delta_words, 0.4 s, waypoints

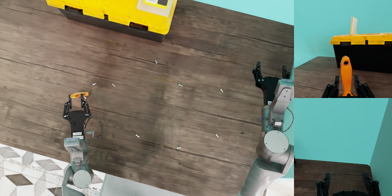R 378 1070 321, 14 27 95, 99 0 -14, 70. L -234 1185 251, -6 -16 99, 100 3 7, 31. Camera 1325, 0 98 21, 100 0 0

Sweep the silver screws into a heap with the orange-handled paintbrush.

L right 8 down 2 near 47 ccw 6 tipright 1 close 31
